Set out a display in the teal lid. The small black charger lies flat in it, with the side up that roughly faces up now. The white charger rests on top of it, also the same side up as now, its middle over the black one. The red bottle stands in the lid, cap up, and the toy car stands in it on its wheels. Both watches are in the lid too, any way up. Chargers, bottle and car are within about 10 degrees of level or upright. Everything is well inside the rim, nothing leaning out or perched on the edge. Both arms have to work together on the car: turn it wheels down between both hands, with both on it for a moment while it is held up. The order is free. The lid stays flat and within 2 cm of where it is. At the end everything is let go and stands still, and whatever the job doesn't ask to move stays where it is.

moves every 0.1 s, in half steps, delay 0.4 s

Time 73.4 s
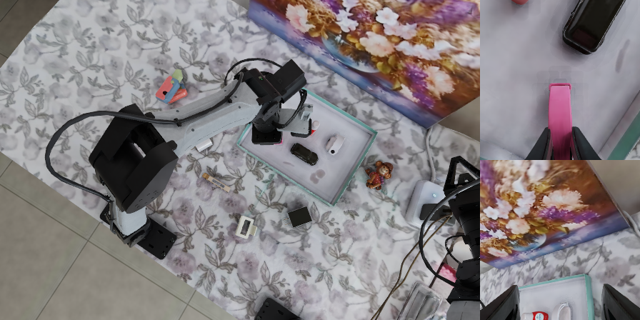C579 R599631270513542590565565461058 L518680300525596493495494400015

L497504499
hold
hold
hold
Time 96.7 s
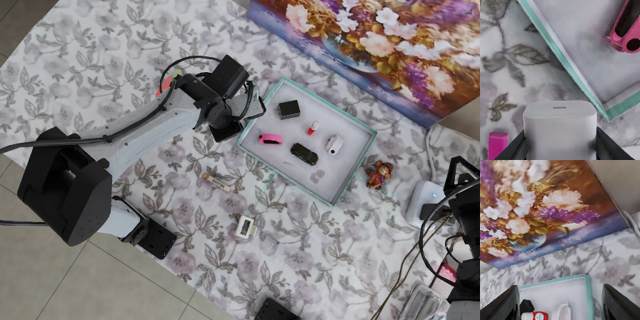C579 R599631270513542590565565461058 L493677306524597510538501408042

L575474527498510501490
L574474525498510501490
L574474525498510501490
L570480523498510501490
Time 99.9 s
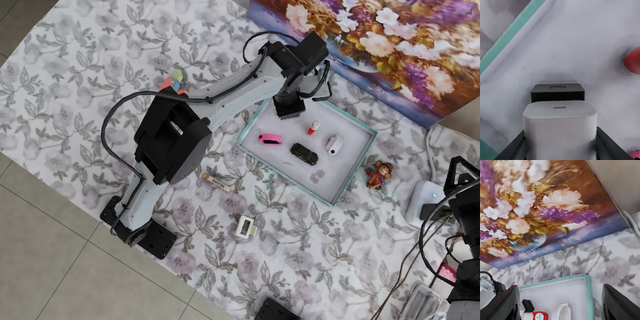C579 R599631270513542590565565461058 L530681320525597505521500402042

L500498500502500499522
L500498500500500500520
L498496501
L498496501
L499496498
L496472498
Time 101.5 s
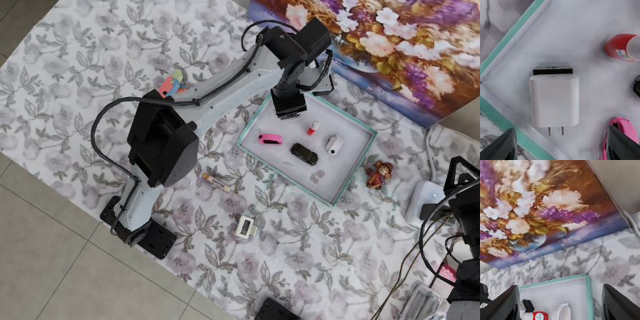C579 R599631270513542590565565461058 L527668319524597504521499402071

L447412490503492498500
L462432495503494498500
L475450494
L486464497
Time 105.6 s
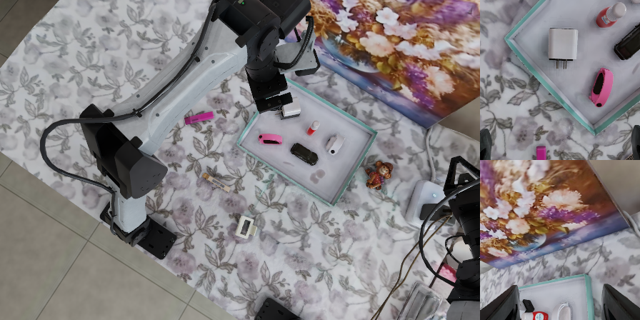C579 R599631270513542590565565461058 L514646317525597507527500404098

hold
hold
hold
hold
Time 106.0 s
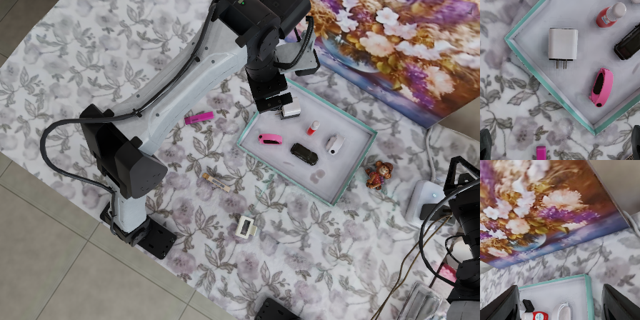C579 R599631270513542590565565461058 L514646317525597507527500404098

done
